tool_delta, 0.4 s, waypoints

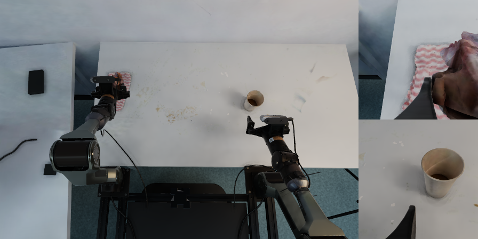R 331 840 262, -2 59 81, 100 1 1, 99. L -262 863 410, -5 64 77, 100 4 3, 65. Camera 964, 1 96 30, 100 -1 0

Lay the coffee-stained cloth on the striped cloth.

R506500499500502500501 L470494534500512495495
